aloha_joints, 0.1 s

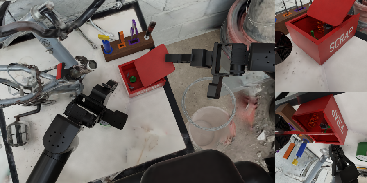R joints -10 -59 19 -108 57 -38 16, 442 -159 143, 48 71 -51, -1 59 81, 4. L joints -18 42 -43 -111 -52 -3 -45, 443 50 49, 47 -52 -71, -47 53 -70, 0. Camera 160 53 1041, 22 -8 -97, -33 -94 0
[-0.306, 0.735, -0.743, -1.940, -0.903, -0.048, -0.790, 0.00, -0.173, -1.031, 0.339, -1.883, 0.994, -0.661, 0.282, 0.04]

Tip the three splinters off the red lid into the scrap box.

[-0.306, 0.735, -0.743, -1.940, -0.903, -0.048, -0.790, 0.00, -0.169, -1.027, 0.323, -1.913, 0.990, -0.653, 0.316, 0.00]
